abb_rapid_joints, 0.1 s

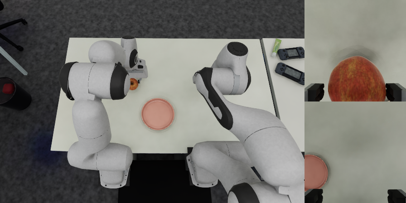R joints 0 -39 1 -158 1 119 44, 327 -245 301, -2 0 -100, 1 -100 0, 78. L joints -5 27 -4 -123 -3 122 37, 453 162 59, -48 1 -88, 0 -100 -1, 78. Camera -39 51 1126, 32 -1 -95, -1 -100 1
T_ROB_R: MoveAbsJ [-0.2,-38.7,1.0,-158.4,1.0,118.9,44.3], vmax, fine, tool0;
T_ROB_R: g_MoveTo 78.0;
T_ROB_L: MoveAbsJ [-4.9,27.3,-4.4,-122.6,-2.7,121.7,37.2], vmax, fine, tool0;
T_ROB_L: g_MoveTo 78.0;

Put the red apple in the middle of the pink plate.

T_ROB_L: MoveAbsJ [-5.1,28.0,-4.5,-122.7,-2.7,122.8,37.3], vmax, fine, tool0;
